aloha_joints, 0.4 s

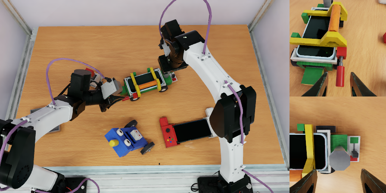R joints 23 126 118 -67 0 5, 448 -110 128, 24 9 -97, 32 -95 -1, 52. L joints -18 95 46 3 40 34, 339 87 98, 31 -78 -55, -93 -37 0, 27. Camera 0 -3 863, 40 -1 -92, -1 -100 1
[-0.311, 1.663, 0.801, 0.055, 0.704, 0.593, 0.29, 0.401, 2.201, 2.063, -1.167, 0.008, 0.089, 0.56]

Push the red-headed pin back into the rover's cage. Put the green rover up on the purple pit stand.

[-0.290, 1.712, 0.765, 0.157, 0.776, 0.613, 0.28, 0.401, 2.203, 2.065, -1.165, 0.010, 0.090, 0.56]
